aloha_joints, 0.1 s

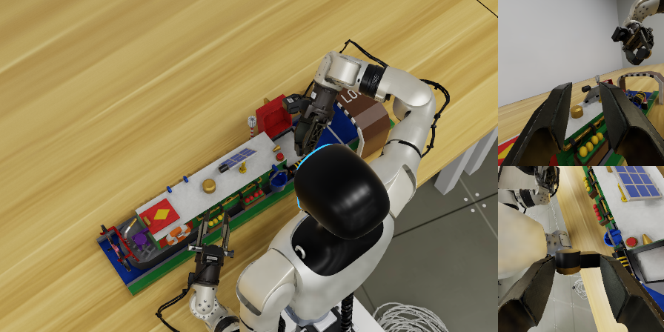R joints -59 -71 56 2 52 55 80, 225 -136 209, -27 67 -69, 77 -28 -57, 45. L joints 17 19 -14 20 -33 -61 -53, 219 86 179, 62 -68 38, -68 -71 -16, 28. Camera -308 417 1554, 37 -29 -88, -62 -79 0
[0.293, 0.336, -0.249, 0.341, -0.573, -1.064, -0.917, 0.35, -1.025, -1.242, 0.969, 0.041, 0.916, 0.955, 1.401, 0.56]

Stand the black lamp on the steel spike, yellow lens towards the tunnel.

[0.211, 0.269, -0.313, 0.527, -0.791, -1.241, -1.179, 0.36, -1.062, -1.127, 0.921, 0.114, 1.018, 1.070, 1.349, 0.42]
